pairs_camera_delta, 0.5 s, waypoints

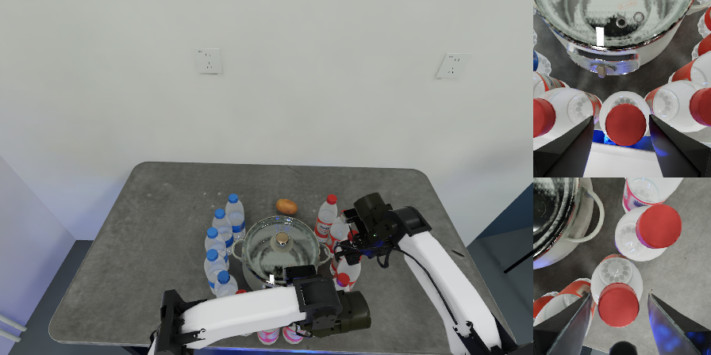R 241 208 734, -7 50 86, 96 -22 20, 43. L 77 302 640, -7 33 94, 99 -6 9, 43. Camera 890, 1 -70 -71

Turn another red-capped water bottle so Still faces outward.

R: position x=-4 y=-19 z=-14 rotation rx=+1.0 ry=-22.3 rz=-18.4 grip=+2 | L: position x=-12 y=-16 z=-20 rotation rx=-3.0 ry=+7.3 rz=+6.8 grip=+5
